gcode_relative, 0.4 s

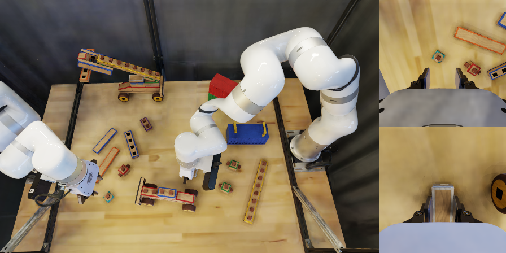R -77 -52 17, 0 0 -100, -97 26 0, 31. L -149 268 155, 0 1 -100, 98 -18 0, 44. Camera -350 -63 988, 44 0 -90, -4 -100 -2

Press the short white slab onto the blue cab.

T1 G91 G1 X-0.7 Y1.5 Z11.6 A0.4 B-0.1 C0.2 S19.9
T2 G91 G1 X0.0 Y0.0 Z0.0 A0.0 B0.0 C0.0 S45.2
